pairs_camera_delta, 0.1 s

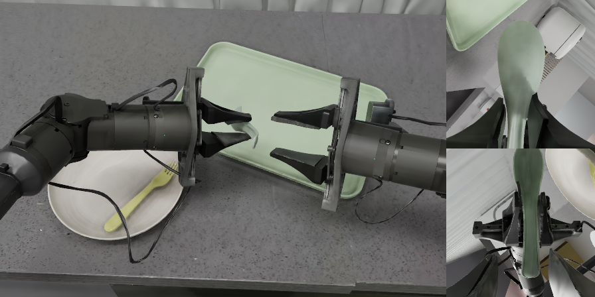R 74 -16 534, -90 -20 38, -7 94 32, 41. L 23 -30 592, 93 -2 37, 10 -95 -30, 21. Camera 638, 0 -57 -82

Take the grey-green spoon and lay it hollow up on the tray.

R: position x=-28 y=+0 z=+9 rotation rx=+0.5 ry=-0.3 rz=+0.6 grip=-1 | L: position x=+2 y=-3 z=-5 rotation rx=-0.6 ry=+1.6 rz=-0.5 grip=-5
